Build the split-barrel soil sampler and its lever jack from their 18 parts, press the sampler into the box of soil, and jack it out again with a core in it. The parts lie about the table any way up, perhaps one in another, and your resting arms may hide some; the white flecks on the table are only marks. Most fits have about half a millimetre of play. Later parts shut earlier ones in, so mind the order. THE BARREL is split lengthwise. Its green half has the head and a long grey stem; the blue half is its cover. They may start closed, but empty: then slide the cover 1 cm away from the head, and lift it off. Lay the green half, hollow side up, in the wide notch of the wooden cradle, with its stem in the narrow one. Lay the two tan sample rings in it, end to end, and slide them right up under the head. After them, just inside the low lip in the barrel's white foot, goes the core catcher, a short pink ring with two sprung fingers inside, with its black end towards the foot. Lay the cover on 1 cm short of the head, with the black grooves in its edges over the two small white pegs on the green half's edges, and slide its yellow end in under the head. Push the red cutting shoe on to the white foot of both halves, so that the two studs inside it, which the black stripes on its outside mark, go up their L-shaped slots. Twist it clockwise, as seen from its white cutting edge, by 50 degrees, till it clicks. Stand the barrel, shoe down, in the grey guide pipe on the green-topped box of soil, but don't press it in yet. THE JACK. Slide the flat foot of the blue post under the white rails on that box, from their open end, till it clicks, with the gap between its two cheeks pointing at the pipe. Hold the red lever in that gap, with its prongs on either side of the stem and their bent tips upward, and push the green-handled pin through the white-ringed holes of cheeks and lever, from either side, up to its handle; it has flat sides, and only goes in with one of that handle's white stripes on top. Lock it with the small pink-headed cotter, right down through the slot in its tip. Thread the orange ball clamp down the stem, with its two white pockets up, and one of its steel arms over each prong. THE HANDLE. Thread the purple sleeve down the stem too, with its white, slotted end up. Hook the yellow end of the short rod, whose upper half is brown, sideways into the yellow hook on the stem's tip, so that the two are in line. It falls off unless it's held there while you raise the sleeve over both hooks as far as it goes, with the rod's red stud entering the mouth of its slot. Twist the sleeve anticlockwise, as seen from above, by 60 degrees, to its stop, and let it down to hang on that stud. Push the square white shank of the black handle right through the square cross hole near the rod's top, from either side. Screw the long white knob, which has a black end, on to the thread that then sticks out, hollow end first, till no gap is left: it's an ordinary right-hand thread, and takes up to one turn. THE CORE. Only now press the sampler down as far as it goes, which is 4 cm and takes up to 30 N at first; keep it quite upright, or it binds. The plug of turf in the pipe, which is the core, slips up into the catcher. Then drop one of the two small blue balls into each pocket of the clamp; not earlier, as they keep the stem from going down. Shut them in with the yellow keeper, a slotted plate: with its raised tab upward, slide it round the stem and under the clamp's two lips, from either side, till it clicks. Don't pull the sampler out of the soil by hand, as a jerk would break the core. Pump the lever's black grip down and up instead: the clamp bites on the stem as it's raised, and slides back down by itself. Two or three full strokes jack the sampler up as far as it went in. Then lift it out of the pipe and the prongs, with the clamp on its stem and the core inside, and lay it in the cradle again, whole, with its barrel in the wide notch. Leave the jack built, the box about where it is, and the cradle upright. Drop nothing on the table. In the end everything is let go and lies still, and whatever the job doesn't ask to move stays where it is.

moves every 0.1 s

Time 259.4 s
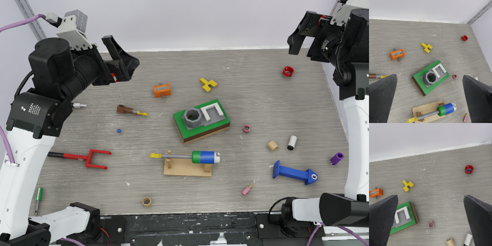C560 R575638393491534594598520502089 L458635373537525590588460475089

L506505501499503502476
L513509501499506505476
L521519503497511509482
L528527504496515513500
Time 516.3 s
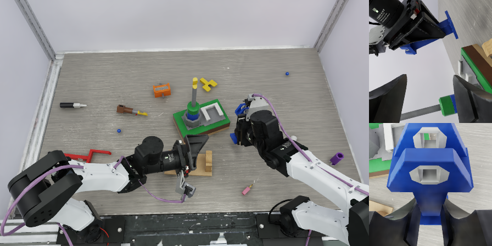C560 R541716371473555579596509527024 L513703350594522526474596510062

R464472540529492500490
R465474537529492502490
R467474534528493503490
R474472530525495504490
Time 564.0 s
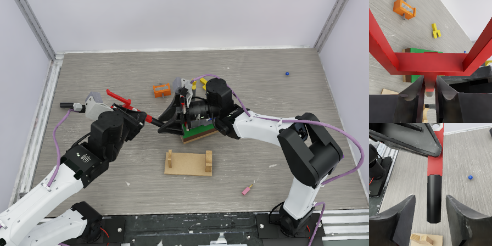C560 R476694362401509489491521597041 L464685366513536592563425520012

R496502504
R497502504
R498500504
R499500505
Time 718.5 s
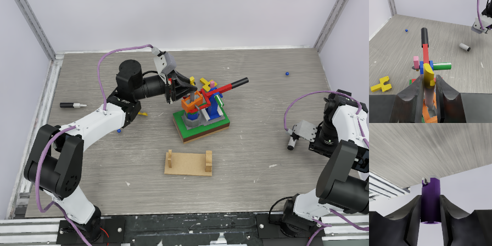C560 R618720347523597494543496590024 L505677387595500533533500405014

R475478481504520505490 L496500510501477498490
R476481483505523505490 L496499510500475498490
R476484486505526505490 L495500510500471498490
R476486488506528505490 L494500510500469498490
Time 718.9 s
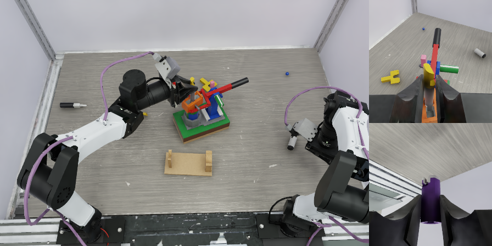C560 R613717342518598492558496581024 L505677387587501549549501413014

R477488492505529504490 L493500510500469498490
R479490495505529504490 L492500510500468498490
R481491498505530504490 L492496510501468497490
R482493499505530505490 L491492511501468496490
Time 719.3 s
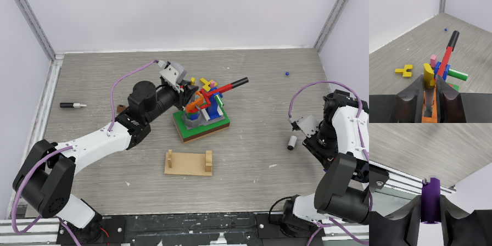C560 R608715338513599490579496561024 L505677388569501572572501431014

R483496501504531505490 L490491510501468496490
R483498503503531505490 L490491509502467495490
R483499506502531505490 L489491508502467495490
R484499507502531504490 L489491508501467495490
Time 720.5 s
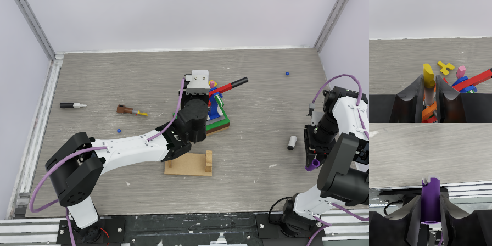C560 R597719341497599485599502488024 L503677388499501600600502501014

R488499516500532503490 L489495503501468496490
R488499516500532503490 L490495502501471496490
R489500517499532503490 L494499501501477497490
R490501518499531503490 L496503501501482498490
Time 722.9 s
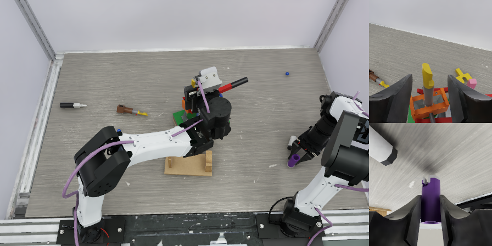C560 R589732349480597483562499422024 L502677388464499593593500536047

hold
hold
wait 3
R500502500
R501505500
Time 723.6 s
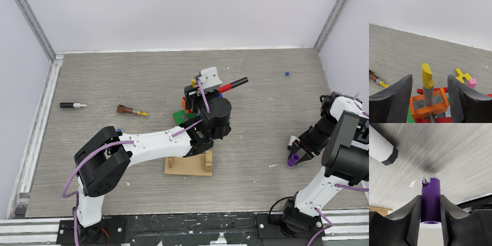C560 R589732349479596483562499421024 L502677388464499593593500536047

R501507500
R501508500
R501509501
R501509500
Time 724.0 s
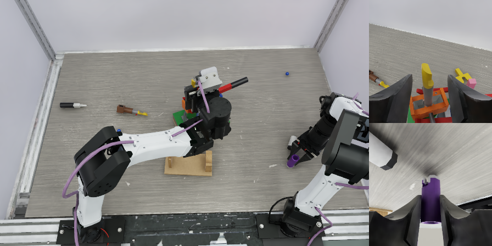C560 R589734349479596483561499421024 L502677388464499593593500536047

R501508500
R500506500
R500504500
R500503499
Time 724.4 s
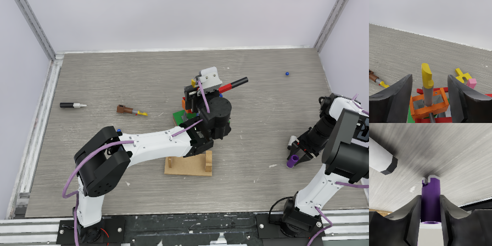C560 R589735349479596483561499421024 L502677388464499593593500536047

R500503499
R500503499
R500502499
hold
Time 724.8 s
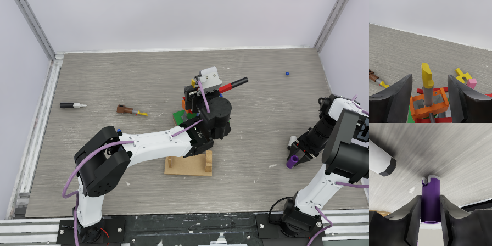C560 R589735349479596483561499421024 L502677388464499593593500536047

hold
hold
hold
R501500500500500499522
R501500500500500499522
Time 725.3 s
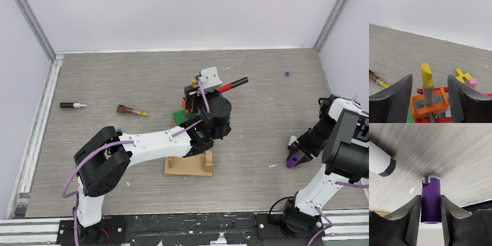C560 R589735349479596483561499421026 L502677388464499593593500536047

R501500500500500499519
hold
hold
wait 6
R503493505501500499500 L504497494499503500500
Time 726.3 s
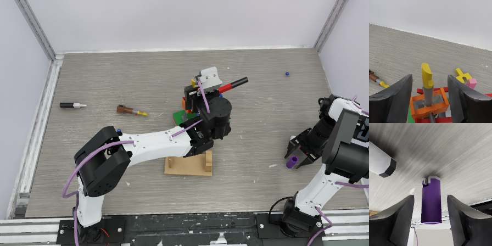C560 R589736349479596483561499421045 L502677388464499593593500536047

R507487509502500499500 L508495487499507501500
R510479511 L511492477497515500500
R513472513 L512489468496521500500
R514466510501498499500 L510495458493526500500
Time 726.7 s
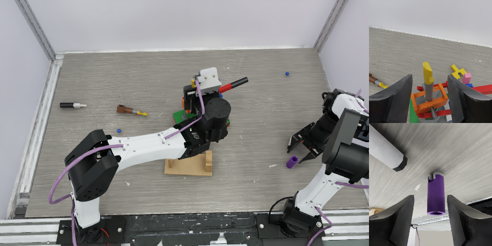C560 R591731353480597486560501420045 L503673383475501597597500525047

R515462506499497499500 L507504453491527501500
R509466500499488499500 L503518452487526502500
R503472494499481499500 L500529452485525503500
R499483491498481500500 L501531464487519504500
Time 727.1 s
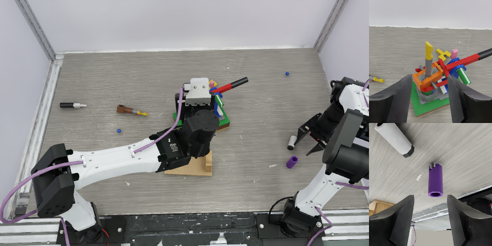C560 R594723356482598487564501423045 L504670372496508600600498504047

R495488488498479500500 L496536464485517504500
R494489489499476500500 L493539463484516504500
R495491491500479499500 L493537466485514504500
R495490492501476499500 L489534467482512502500
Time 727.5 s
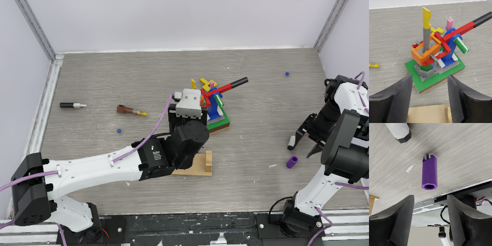C560 R592721353485597481577500437045 L501677362514523596599498486047

R496490492502474499500 L487530471480509500500
R495491492502471499500 L483536476475505500500
R495492491502469499500 L480538481473502500500
R496493491501469499500 L481534494472495500500
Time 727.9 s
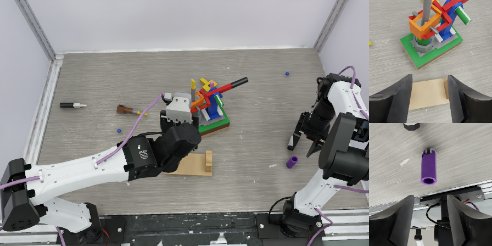C560 R590720352490598481590500456045 L497683355520542588598492481047

R496494490501468499500 L481528505473490499500
R497495491500468499500 L484522516476485498500
R497495491500468499500 L487524522477483499500
R498496493500468499500 L488528528478482500500
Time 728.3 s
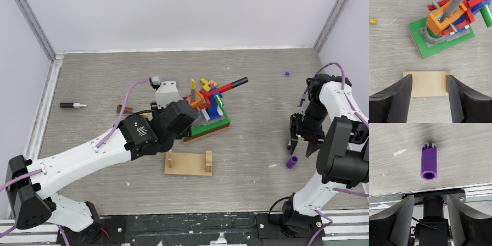C560 R589719350496598480598500482045 L491686361511559580599484498047

R499496493500468499500 L488526531479481499500
R499497494500468499500 L486524533480480498500
R500498495500468499500 L485522533481479497500
R500499497500468499500 L483523532482479497500
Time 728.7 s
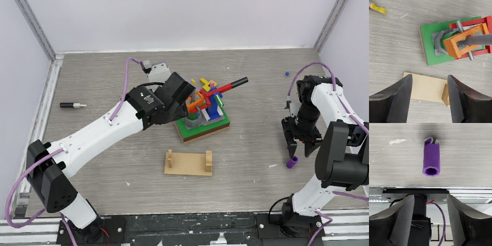C560 R588719348502598480600500509045 L487689373499572569596480522047

R500500498501468499500 L481524530482479497500
R500501500501468499500 L479526528482479497500
R500501502501468499500 L477526528482479497500
R500502503501468499500 L476526526482478496500
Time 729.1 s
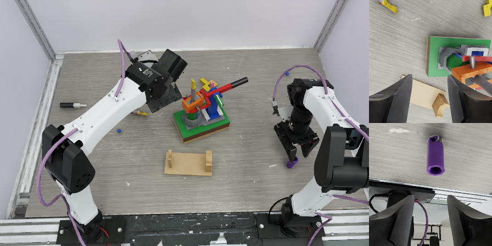C560 R587719347508598480593500536045 L480692383491582557587479545047

R500503504501468499500 L474527525482478496500
R500504504501468499500 L472528522483478496500
R500504506501468498500 L471528520483478496500
R500504507501468498500 L470529518483478496500
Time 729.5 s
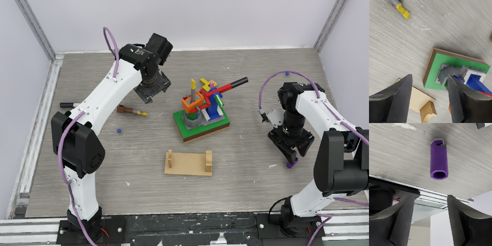C560 R586721347513598482580500560045 L471696392486589543573480565047

R499505508501468498500 L469528517483477495500
R499505507501468498500 L468530515483477495500
R499505508501468498500 L467531513483477495500
R498505508500468498500 L467533511483477495500
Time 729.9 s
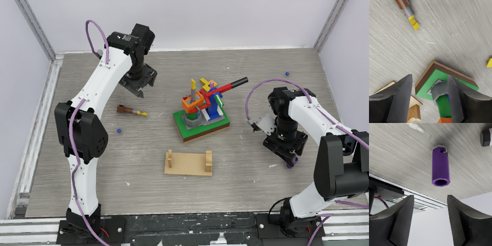C560 R585723347519597486561500579045 L460701399485594529554483582047

R498505509500468498500 L467535510483477495500
R497506510500469498500 L467540505482477495500
R497505509499470498500 L467544502481478495500
R497503509500476498500 L476538498484483497500
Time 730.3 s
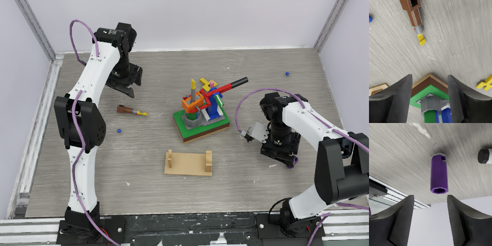C560 R583725348523597489539501592045 L449708403487598514533491594047

R497502509500479499500 L479539498486485498500
R497502508501481499500 L482538498488487498500
R497502507500483499500 L482539499489487499500
R498501506500486499500 L483537498490489500500
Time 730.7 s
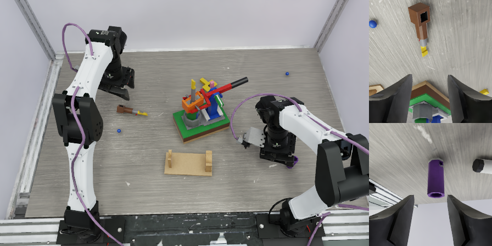C560 R582726349525597492525502597045 L444714404490599507520496598047

R498500506500488499500 L488540496491492501500
R498501505501489499500 L494539493492495501500
R498501504500490499500 L498537494493497501500
R498500504501491499500 L498532496495498501500
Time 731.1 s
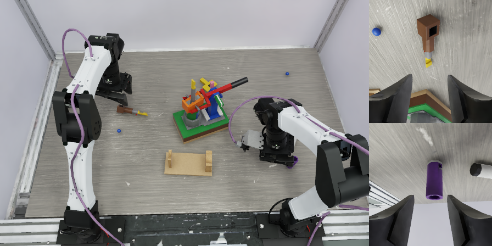C560 R582726349526596493519502598045 L442721402490600501515501599047

R498499505501492499500 L497528498496498501500
R499499504501493499500 L497526497496498502500
R499499504501494500500 L498524496496498502500
R499499503501495500500 L498525496496499502500
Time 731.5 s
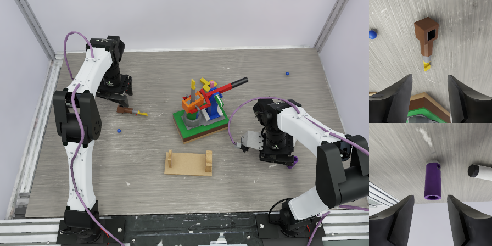C560 R582726349526596494515502599045 L442723403491600501514500599047

R499499503501496500500 L499526495496500502500
R499500502500497499500 L500523495496500502500
L499520495496500502500
L499516495496500502500
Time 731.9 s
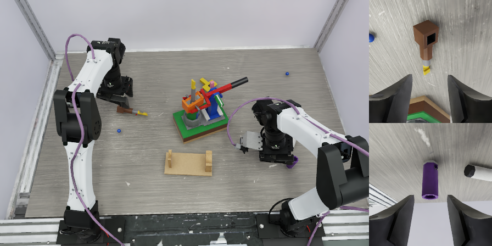C560 R581726350526596496512501599045 L442726403491600501514500599047

L499516494496500502500
L499516493496500502500
L499516493495500502500
L499514494496500502500
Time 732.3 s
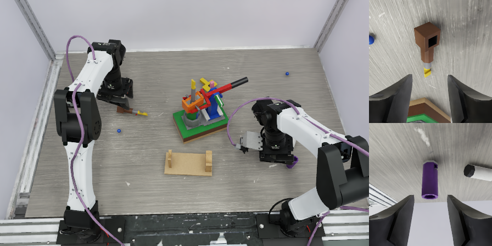C560 R581726350527596496512501599045 L442727402491600500514501599047

L500510497497500502500
L500509497
L499507498
L499504498
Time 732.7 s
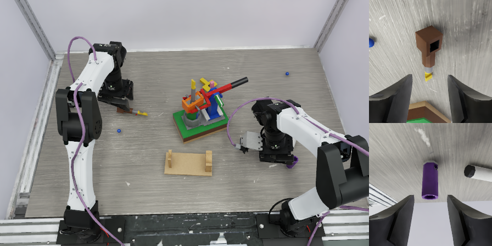C560 R581726350527596496512501599045 L442730402490599498514503599047

L498501499
hold
hold
hold
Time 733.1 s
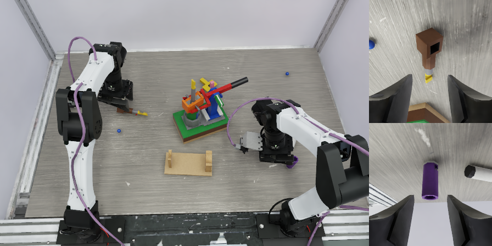C560 R581726350527596495512501599045 L441730402489599498514504599047

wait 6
R503505499 L501503498503500499500
R506510498501500501500 L501508498506501499500
R509516497 L502512498510501498500
R510518497 L503503508517502497500
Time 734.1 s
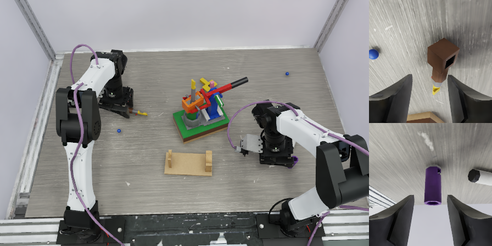C560 R582729349527596495512502599045 L441736398489599497513505599047

R508512501 L503496510516502498500
R507511504503499501500 L504498515513502498500
R506511504503499501500 L505494520512502498500
R507511502 L505492520511502498500
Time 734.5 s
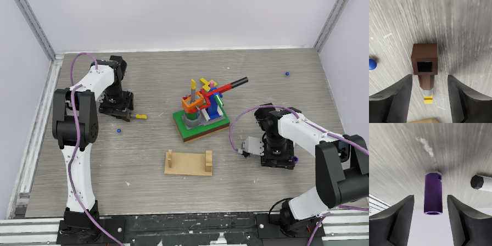C560 R584733349526596496512501599045 L441740398490599502513499599047

R507509502 L505494515509502499500
R506507503 L504497511507502499500
R506507502 L504499509506502499500
R505505501 L505499510506502499500
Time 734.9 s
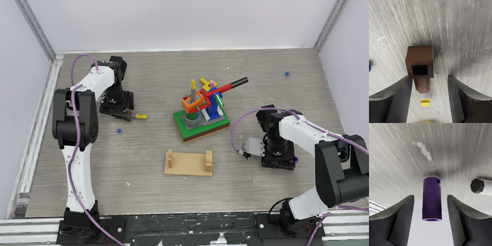C560 R585735349526597497512500599045 L441741398490599503513498599047

R505504500 L505500510506502499500
R504502500 L505500510506502499500
R504502500 L505500510506502499500
R504502499 L505500510506502499500
